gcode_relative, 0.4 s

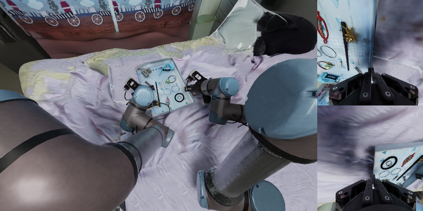R 556 -224 68, 55 25 -80, -12 97 22, 4. L 592 37 70, 58 0 -81, -15 98 -10, 4. Camera 162 36 785, 40 -9 -91, -21 -98 0

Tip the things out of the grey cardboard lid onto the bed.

T1 G91 G1 X-22.4 Y3.0 Z26.2 A1.2 B4.0 C-0.1 S0.2
T2 G91 G1 X-20.8 Y3.1 Z29.3 A1.1 B4.2 C-0.4 S0.2
